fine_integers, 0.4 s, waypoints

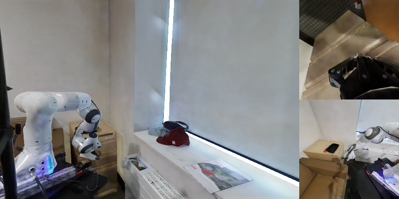R 571 296 -222, 26 45 -86, -46 84 30, 1. Camera -399 -800 540, 89 43 -13, 44 -90 2
57077,29646,-22216,-5802,26609,5646,56

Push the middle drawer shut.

58763,31784,-22652,-5770,26578,5661,28
